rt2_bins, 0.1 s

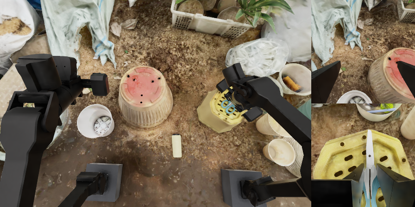R 356 -252 200, 23 -34 -91, -79 -61 3, 15. L 351 318 386, 77 1 -64, 1 -100 -1, 86. Camera 118 83 824, 32 1 -95, 5 -100 0

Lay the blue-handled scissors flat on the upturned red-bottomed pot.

0 128 129 130 128 128 130 255 128 128 128 128 128 128 0
